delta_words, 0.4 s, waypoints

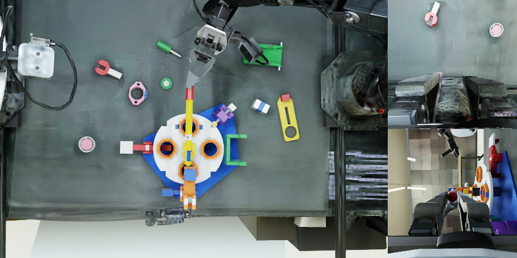R 32 701 117, -36 -1 -93, 2 100 -2, 16. L -287 611 115, 8 100 0, 0 0 -100, 26. Camera 852, 6 100 3, 100 -6 0

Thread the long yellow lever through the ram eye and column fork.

R up 2 near 13 tipaway 0 close 16 L right 0 tipaway 0 open 1
